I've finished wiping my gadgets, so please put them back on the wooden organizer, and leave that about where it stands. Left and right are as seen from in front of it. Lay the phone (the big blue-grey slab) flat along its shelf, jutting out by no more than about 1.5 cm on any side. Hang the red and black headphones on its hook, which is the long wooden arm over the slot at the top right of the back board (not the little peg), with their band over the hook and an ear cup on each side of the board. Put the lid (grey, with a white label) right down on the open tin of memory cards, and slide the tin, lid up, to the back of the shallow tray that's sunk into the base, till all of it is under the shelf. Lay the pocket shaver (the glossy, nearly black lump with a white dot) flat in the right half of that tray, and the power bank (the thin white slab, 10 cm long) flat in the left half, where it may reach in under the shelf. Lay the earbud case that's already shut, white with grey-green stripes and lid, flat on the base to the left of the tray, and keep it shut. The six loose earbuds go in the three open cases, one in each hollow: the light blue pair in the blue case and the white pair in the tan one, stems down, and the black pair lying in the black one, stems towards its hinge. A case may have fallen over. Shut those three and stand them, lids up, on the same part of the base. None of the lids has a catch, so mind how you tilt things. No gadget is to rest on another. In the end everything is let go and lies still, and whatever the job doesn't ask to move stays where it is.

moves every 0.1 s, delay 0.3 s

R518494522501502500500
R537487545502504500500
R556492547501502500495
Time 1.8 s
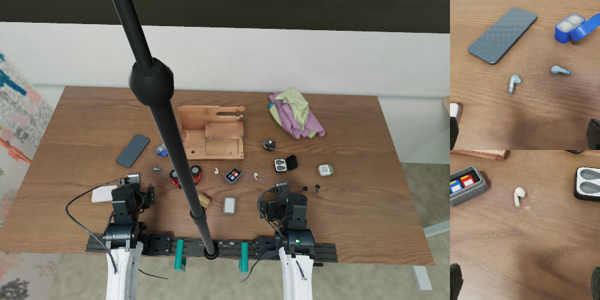C560 R550730333482563575597502522091 L427724342486556582599509511092

R560491541503495500495
R567482538510492497495
R572478537512490495500
R575481535513490494500
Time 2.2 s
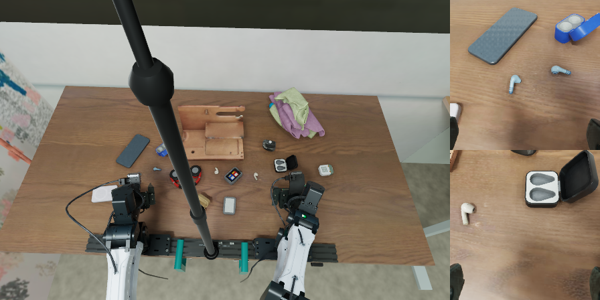C560 R571732345493567573600505505087 L427724342486556582599509511092

R580482536513491493500
R579492538512493493500
R578501540512494493500
R544508534509494495500
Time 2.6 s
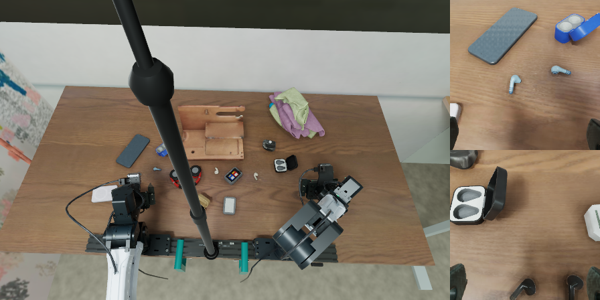C560 R594732352492566575600506506085 L427724342486556582599509511092

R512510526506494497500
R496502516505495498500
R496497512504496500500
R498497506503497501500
